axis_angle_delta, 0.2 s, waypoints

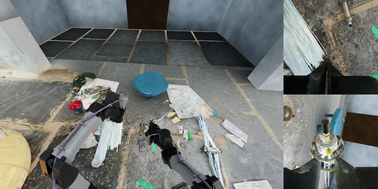R 358 -98 179, 76 59 -27, 22 16 96, 22. L 352 91 239, 46 -31 -83, -44 -89 9, 0. Camera -44 -53 876, 70 2 -71, 3 -100 0

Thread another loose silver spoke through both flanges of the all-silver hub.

right position: 1.1 -0.7 1.2; rotation: -0.90 0.43 -0.02 5.3; gripper: 0.0
left position: 2.9 2.3 -2.8; rotation: 0.29 0.49 0.82 8.0
